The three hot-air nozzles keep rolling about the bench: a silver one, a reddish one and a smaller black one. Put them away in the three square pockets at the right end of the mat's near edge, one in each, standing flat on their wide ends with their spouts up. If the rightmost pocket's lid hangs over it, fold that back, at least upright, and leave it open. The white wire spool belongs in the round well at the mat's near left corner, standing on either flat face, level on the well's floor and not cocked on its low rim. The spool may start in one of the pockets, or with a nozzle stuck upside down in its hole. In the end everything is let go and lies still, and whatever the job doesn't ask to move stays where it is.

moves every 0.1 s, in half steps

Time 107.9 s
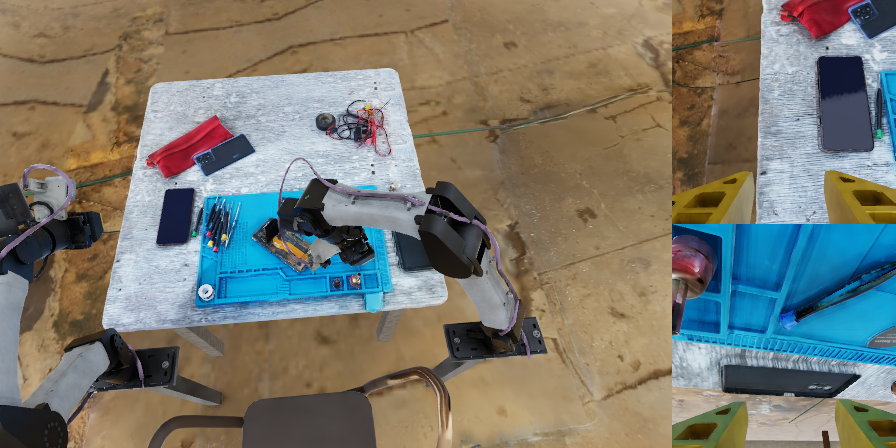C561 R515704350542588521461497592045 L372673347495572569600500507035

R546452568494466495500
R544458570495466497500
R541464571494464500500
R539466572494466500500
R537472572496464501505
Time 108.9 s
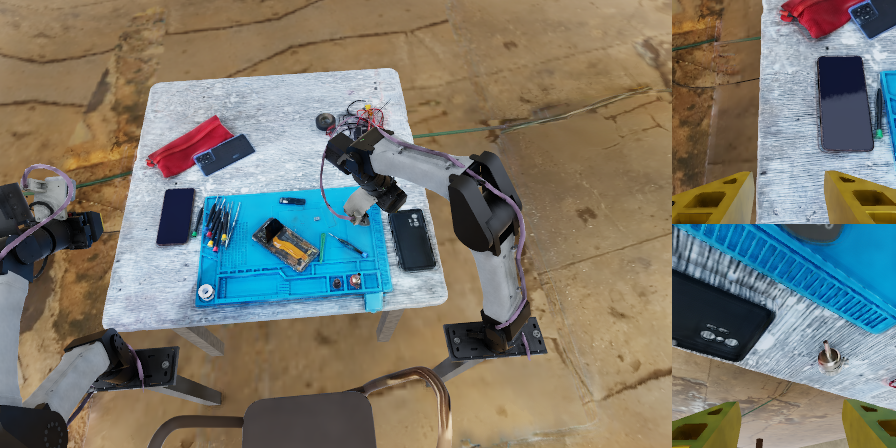C561 R531704383534590529435500576051 L372673347495572569600500507035

R524496566497466503500
R517502555497468503500
R511508543494472502500
R506512532492476502500
R501514523492480502500
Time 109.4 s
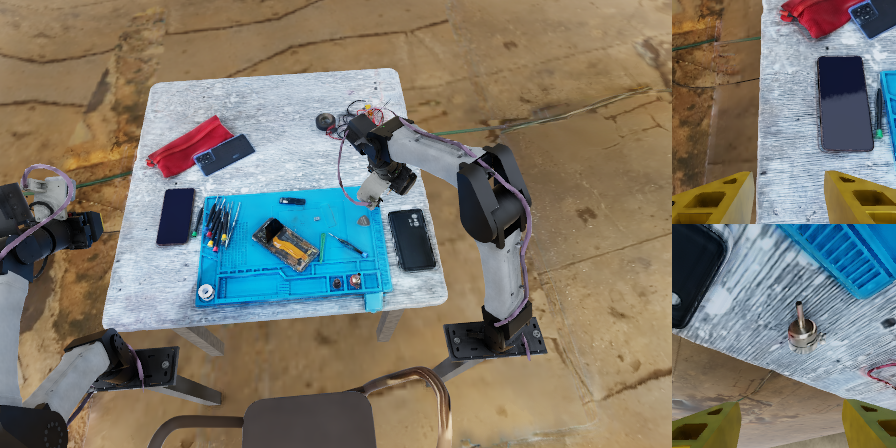C561 R536705396528590534425498567051 L372673347495572569600500507035

R499514511492484500500
R497516503492488500500
R498516499490488501500
R499520498490490501500
R503522497490492501500
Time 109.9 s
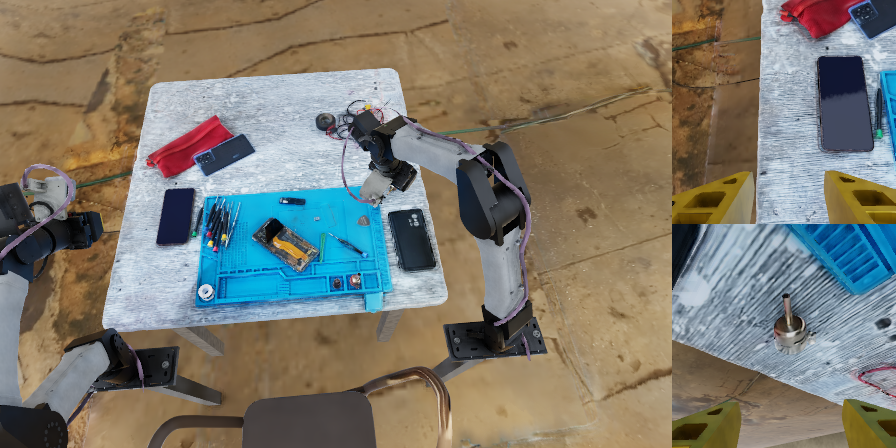C561 R537707399526590535422498563051 L372673347495572569600500507035

R503522497489492499500
R501520498490492501500
R498516494492492500500
R497510490492494500500
R496508487492494500500
